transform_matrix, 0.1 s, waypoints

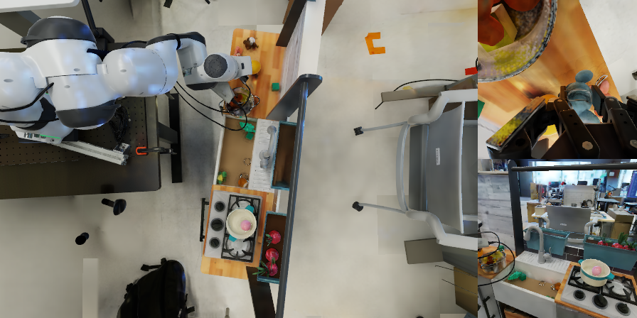R 662 229 50, 21 31 -93, -77 64 4, 32. Camera 660 -190 1092, 0 4 -100, 100 -2 0
matrix: -0.604 -0.770 0.206 0.662 -0.705 0.637 0.312 0.229 -0.371 0.043 -0.928 0.050; gripper: 0.032

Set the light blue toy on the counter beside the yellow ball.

matrix: -0.579 -0.789 0.206 0.668 -0.724 0.614 0.315 0.234 -0.375 0.033 -0.926 0.028; gripper: 0.000
